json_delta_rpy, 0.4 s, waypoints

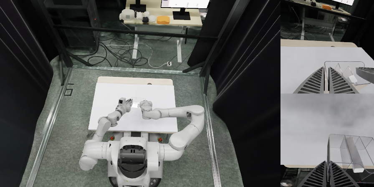R 529 -74 117, 67 1 -74, -2 100 0, 6. L 523 52 144, 77 -34 -54, -27 -94 20, 9. Camera -199 -25 1470, 51 0 -86, 3 -100 2

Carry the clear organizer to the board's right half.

{"right": {"position": {"x": -18.4, "y": -60.5, "z": 0.0}, "rotation": {"roll": 0.1, "pitch": 0.0, "yaw": -0.6}, "grip": 0.01}, "left": {"position": {"x": -8.5, "y": -60.2, "z": 0.0}, "rotation": {"roll": 0.1, "pitch": 0.0, "yaw": -0.6}, "grip": 0.04}}
